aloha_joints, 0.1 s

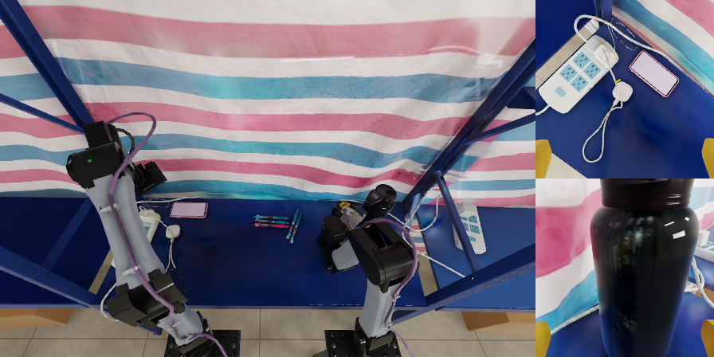R joints 18 112 30 73 68 7, 375 -275 114, 63 -78 -6, -78 -63 2, 93. L joints 28 97 122 -88 0 -12, 314 395 334, 41 21 -89, 62 -78 10, 93. Camera -71 71 876, 62 -2 -78, 0 -100 3
[0.483, 1.685, 2.124, -1.535, 0.003, -0.212, 1.00, 0.307, 1.951, 0.517, 1.277, 1.191, 0.128, 1.00]

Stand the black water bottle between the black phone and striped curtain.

done
